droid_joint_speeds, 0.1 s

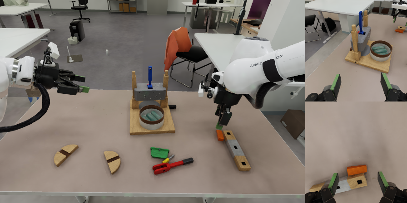R joints 37 -14 -24 -145 -3 134 -56, 426 -293 78, -1 7 -100, 96 -27 -3, 76. L joints -67 -52 58 -158 -33 167 91, 472 239 220, 42 -80 -44, -89 -46 0, 81. Camera -78 -1 563, 79 -2 -61, -1 -100 3

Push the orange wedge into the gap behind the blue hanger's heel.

[-0.02, 0.06, -0.04, 0.02, -0.09, -0.16, -0.17, 0.07, 0.00, 0.00, 0.00, 0.00, 0.00, 0.00, 0.00, 0.00]
